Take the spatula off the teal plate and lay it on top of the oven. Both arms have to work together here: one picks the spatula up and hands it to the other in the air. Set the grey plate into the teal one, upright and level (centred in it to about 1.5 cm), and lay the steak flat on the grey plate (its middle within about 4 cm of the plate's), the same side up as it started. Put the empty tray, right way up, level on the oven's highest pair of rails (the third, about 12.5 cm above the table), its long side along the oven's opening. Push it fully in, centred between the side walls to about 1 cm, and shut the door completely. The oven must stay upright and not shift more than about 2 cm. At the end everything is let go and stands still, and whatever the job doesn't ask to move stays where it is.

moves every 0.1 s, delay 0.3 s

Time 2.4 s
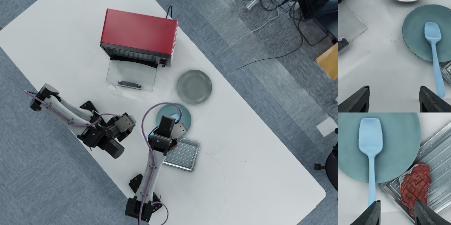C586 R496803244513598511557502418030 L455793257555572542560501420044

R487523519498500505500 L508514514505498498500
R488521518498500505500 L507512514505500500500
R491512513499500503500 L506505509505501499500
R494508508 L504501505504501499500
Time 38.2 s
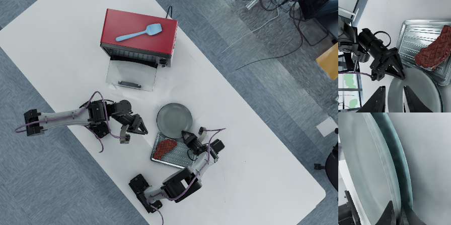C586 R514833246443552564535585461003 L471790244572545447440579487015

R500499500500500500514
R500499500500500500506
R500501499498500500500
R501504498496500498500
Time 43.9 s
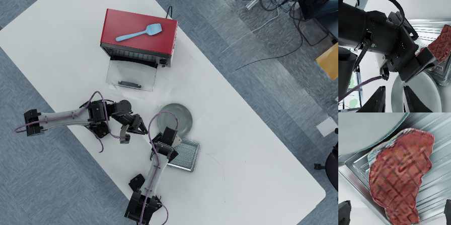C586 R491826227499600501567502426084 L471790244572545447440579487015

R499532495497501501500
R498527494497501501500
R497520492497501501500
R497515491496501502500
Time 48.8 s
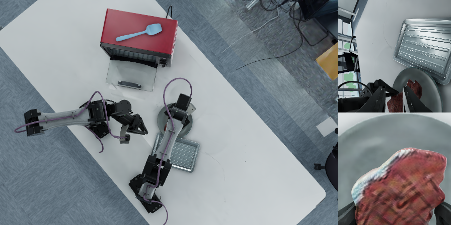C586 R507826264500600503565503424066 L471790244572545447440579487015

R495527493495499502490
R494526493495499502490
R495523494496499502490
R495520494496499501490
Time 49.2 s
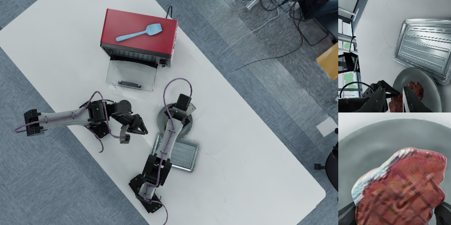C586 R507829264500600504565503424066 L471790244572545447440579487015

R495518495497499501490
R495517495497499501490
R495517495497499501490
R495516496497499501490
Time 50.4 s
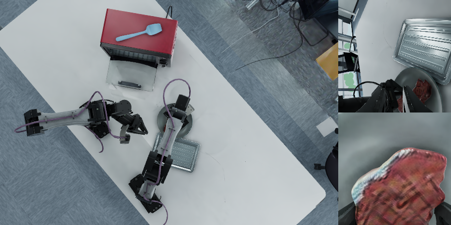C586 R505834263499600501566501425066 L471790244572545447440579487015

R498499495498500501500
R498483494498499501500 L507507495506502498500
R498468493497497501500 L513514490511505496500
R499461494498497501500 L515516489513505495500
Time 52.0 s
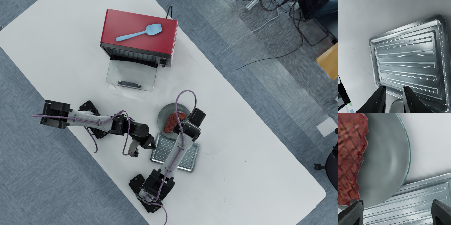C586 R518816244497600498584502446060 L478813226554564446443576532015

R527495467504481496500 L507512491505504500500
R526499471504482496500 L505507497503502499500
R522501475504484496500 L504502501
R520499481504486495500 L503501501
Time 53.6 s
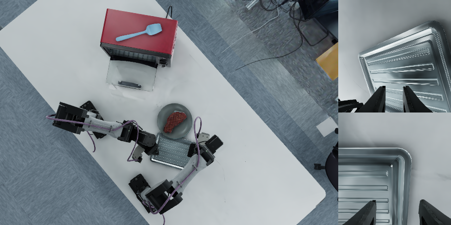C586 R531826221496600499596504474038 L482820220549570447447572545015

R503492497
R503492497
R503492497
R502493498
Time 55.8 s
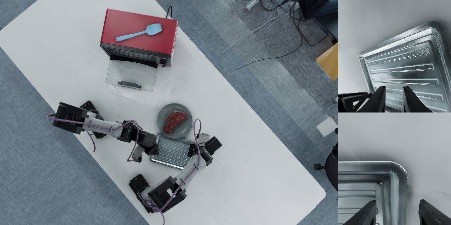C586 R533836221499600501596501473038 L482820220549570447447572545015

R501510501499501501485
R498511499498501503500
R498510499498501502500
R498510499
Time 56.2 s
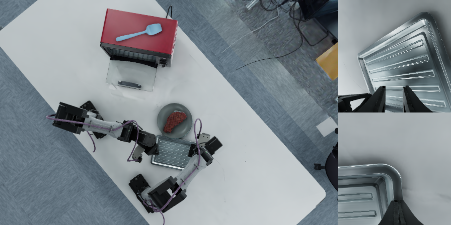C586 R534836221500600502596501473000 L482820220549570447447572545015

R497510500498493502500
R495509501498485502500
R494508503498479502500
R494507503498477502500
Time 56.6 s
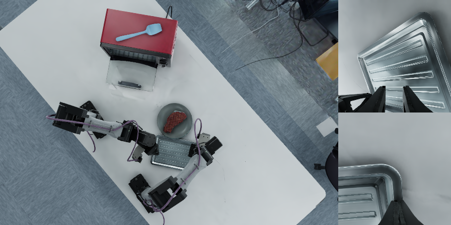C586 R534836221500600502596501474000 L482820220549570447447572545015

R492506504498476502500
R491506505498475502500
R490506505499475502500
R488505506499475503500
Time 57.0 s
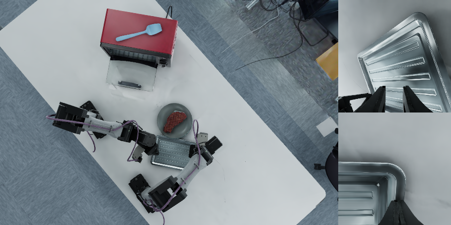C586 R534836221500600501599500488000 L482820220549570447447572545015

R485505506499475503500
R482505506500475503500
R480505506500474504500
R477505505500474504500
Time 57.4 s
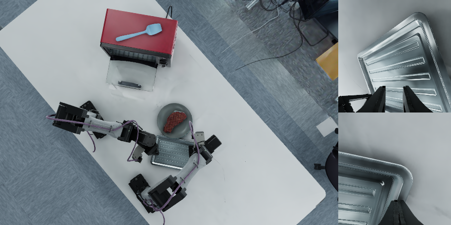C586 R534836222501600499600499509000 L482820220549570447447572545015

R474505504500474505500
R472505503500475505500
R470505501500475506500
R474501502501476505500
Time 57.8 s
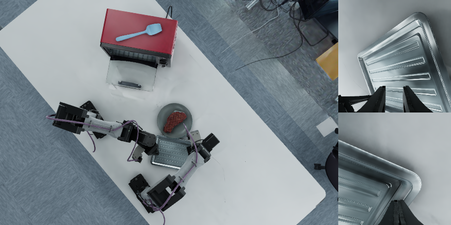C586 R532836223504600498594497533000 L482820220549570447447572545015

R475499500502477504500
R474499499501479505500
R474499498501481505500
R476499498500484506500
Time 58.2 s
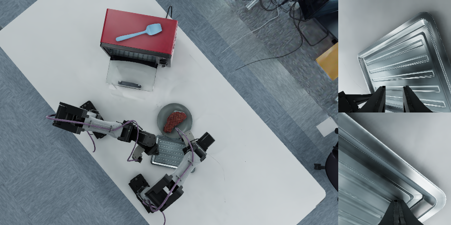C586 R528837223503600497585499553000 L482820220549570447447572545015

R476499497500487506500
R476499496499488506500
R477499496499491505500
R479499497499493505500
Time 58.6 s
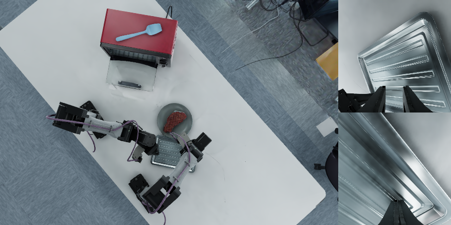C586 R525837223503600498577499563000 L482820220549570447447572545015

R482499497500496505500
R484499497500497505500
R484499497500497505500
R484499496500497506500
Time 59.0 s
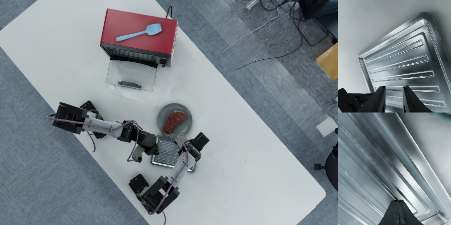C586 R523837223503600498573499568000 L482820220549570447447572545015

R486499497499498505500
R489499497499499504500
R492499497499499503500
R494499498
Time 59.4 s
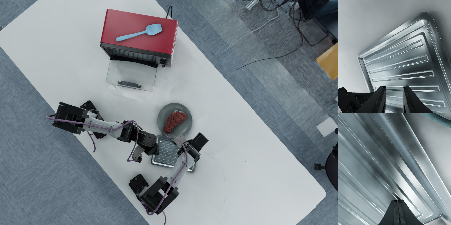C586 R521837223502600499572500569000 L482820220549570447447572545015

R497499498
R498499498
hold
hold
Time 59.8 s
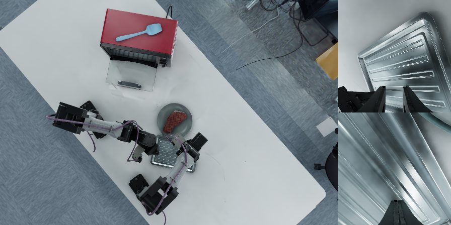C586 R519837222499600498571502570000 L482820220549570447447572545015

hold
R502499500
R502499501
R503499501
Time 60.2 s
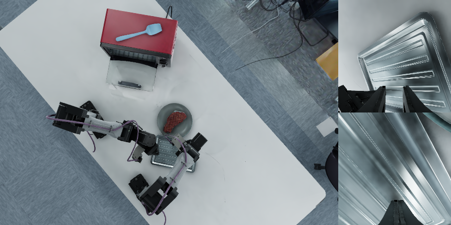C586 R518837222498600498571503570000 L482820220549570447447572545015

R503499501
R503499501
R500489495500505500514
R498480490499510500506
R499479489500518499506
R502483490502524498500
R504492489502528498511
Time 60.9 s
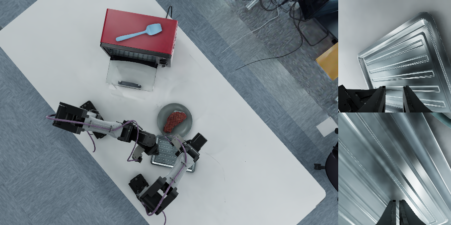C586 R517837221497600496571505570005 L482820220549570447447572545015

R503497488501529498508
R503497490501529498511
R504496491502529497507
R505496491502529497510
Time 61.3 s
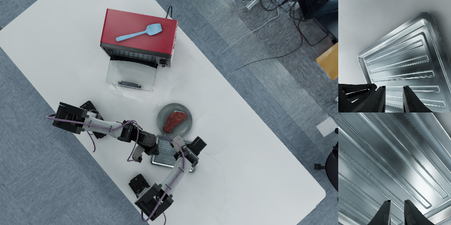C586 R516832216496600496585505552015 L482820220549570447447572545015

R505497491502529497507
R505497492502529497511
R505497492502529497507
R505496492502529496510
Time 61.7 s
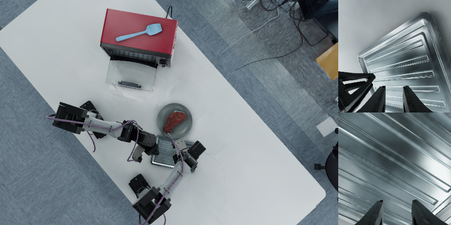C586 R514832212495600496595505530028 L482820220549570447447572545015

R505496491502530496507
R505497491502530496511
R506497491502530497507
R506497491502529497511
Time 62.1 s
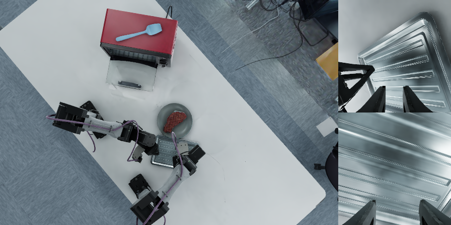C586 R513832208495600497600505508040 L482820220549570447447572545015

R506497491502529496507
R505497491502529496510
R505497492502529496507
R507497496502522497500
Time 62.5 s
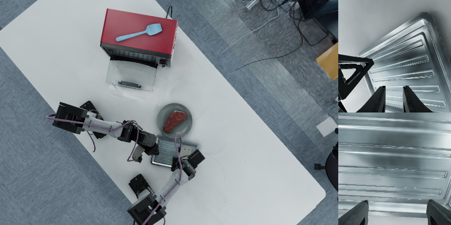C586 R512832203495600497598504479055 L482820220549570447447572545015

R507498496502520497507
R507498496502519497507
R506498496502519496500
R507497496502518496507
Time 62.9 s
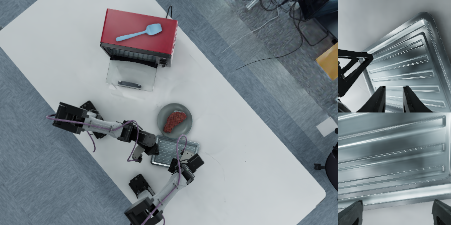C586 R511831201495600498592503460063 L482820220549570447447572545015

R507497496502517496507
R508497496502516496500
R508498498502511496500
R509498501502508496500
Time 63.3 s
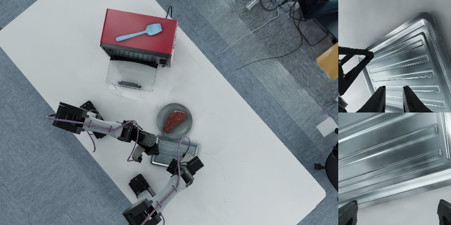C586 R510831198495600498584503445075 L482820220549570447447572545015

R509498502502505497500
R509498503502504497500
R509498503502504496500
R510498504502504496500
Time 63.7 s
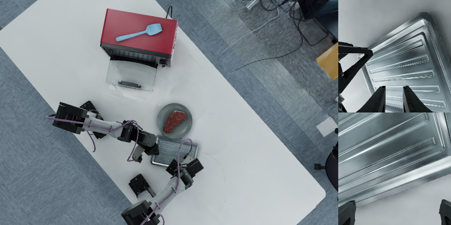C586 R510831196495600498580503440075 L482820220549570447447572545015

R509498504502503496500
R509498504502502497500
R507498503502501497500
R506498503
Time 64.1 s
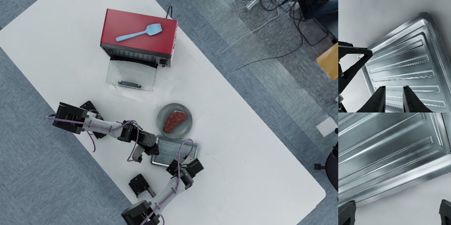C586 R510831196496600499579502438075 L482820220549570447447572545015

R504498502
R502499502
R502499501
hold
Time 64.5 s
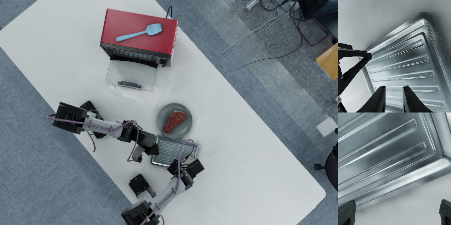C586 R512831197498600500578502437075 L482820220549570447447572545015

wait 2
R503504501
R506508502501499498500
R506513501
R503518499
R497522495498497502500
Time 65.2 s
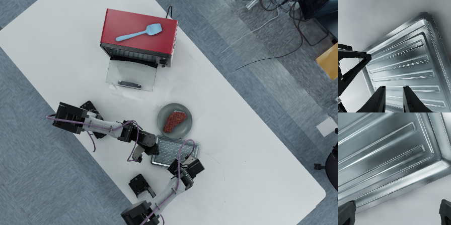C586 R513831198500600501578501437075 L482820220549570447447572545015

R493524493497496504500
R492518493497489504500
R492513493497483504500
R494510493497478503500
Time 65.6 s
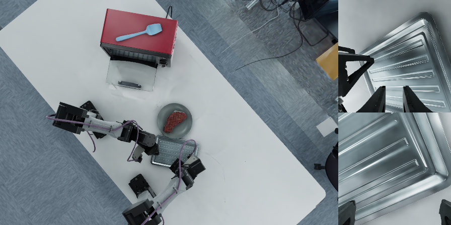C586 R515834198502600503578500437075 L482820220549570447447572545015

R495509492497476503500
R499509490497476503500
R502509489497476503500
R504508489497476503500
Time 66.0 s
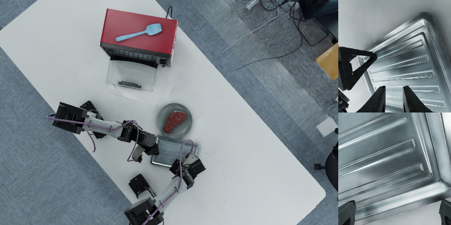C586 R515836198502600502587500450075 L482820220549570447447572545015

R506507491497475503500
R508507492497475503500
R508507492497475503500
R507507492498475503500
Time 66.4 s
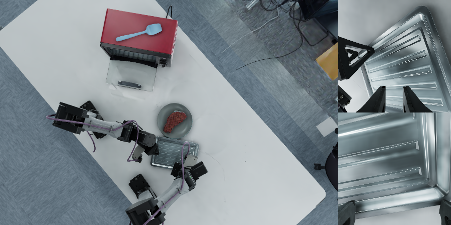C586 R518836195500600502595500469075 L482820220549570447447572545015

R506507492498476503500
R506507493497476503500
R505507494497476502500
R504507494497476502500
